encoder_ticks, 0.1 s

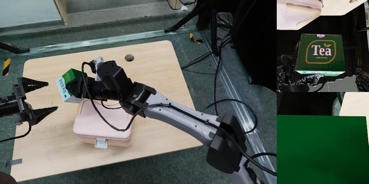R joints 46 130 117 -7 -16 58, 430 200 248, 44 83 -34, 25 -47 -84, 70. L joints 19 115 106 -82 69 -82, 410 287 256, 30 -89 -36, 95 27 11, 94. Camera 72 57 810, 47 -9 -88, -19 -98 0
2568,3527,3376,1969,1866,2707,70,2268,3353,3256,1115,2837,1113,94

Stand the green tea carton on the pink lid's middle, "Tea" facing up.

2568,3527,3376,1969,1866,2707,64,2227,3334,3209,1230,2843,1031,94
